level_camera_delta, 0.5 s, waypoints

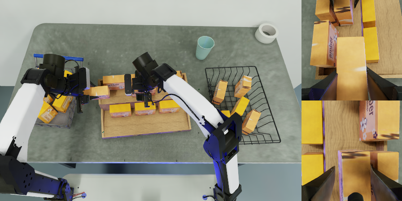R -27 737 404, -33 91 27, -8 -31 95, 45. L -188 689 359, 55 79 25, 12 22 -97, 33. Camera 883, 3 90 43, 100 -3 0

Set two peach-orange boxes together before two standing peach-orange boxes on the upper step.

R503495500500501498501 L505501502500500500486
